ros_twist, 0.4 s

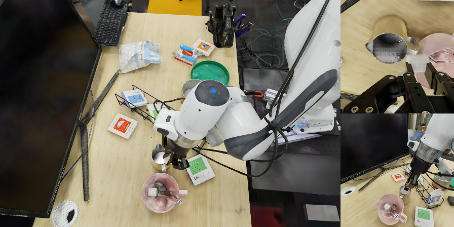R 517 271 152, 26 16 -95, -51 86 1, 23. Camera 497 466 854, 3 -46 -89, -100 -8 0

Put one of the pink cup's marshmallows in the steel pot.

twist: {linear: {x: -0.029, y: -0.116, z: 0.006}, angular: {x: -0.01, y: 0.03, z: -0.48}}
gripper: {position: 0.023}
